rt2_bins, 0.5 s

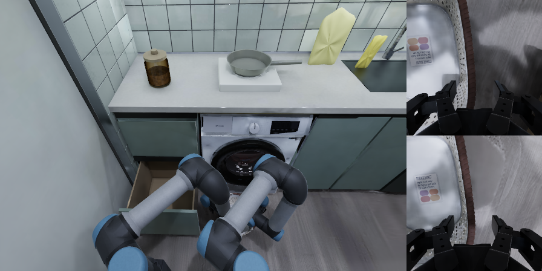R 452 -377 61, 8 -1 -100, 31 -95 4, 55. L 479 -114 59, -17 7 -98, -32 94 12, 55. Camera -126 -66 1496, 68 4 -73, 4 -100 -2

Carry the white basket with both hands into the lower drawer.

0 128 128 125 128 128 128 90 128 128 126 128 128 128 89
